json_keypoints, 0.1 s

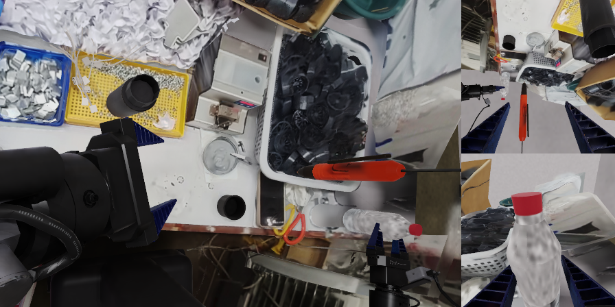R 164 -552 153, 96 -24 -11, -25 -97 -5, 61. L 303 74 326, 14 -69 -71, 98 21 0, 82. Camera 302 201 803, 5 -43 -90, -2 -90 43
{"right": {"points": [48.3, -522.8, 165.9, 174.1, -513.1, 154.7, 153.7, -591.4, 150.6]}, "left": {"points": [285.9, 156.8, 411.4, 353.2, 84.4, 326.4, 253.4, 63.4, 326.5]}}

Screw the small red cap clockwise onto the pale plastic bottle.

{"right": {"points": [64.2, -552.8, 153.1, 183.7, -573.4, 143.0, 170.4, -610.9, 140.8]}, "left": {"points": [286.0, 156.9, 411.5, 353.8, 84.6, 326.6, 253.1, 63.4, 326.6]}}
